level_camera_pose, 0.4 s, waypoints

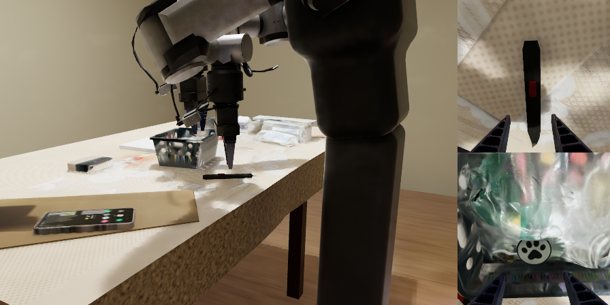R -87 193 1142, 1 100 0, 30 0 95, 55. L 0 254 985, 0 100 0, -10 0 100, 40. Camera 294, 0 22 97, 100 0 0
R478548535501600500530500595055 L500564496500600500490500600040

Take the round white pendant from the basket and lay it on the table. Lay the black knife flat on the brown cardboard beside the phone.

R477557536501600500530499595056 L501570497500600500490500599040
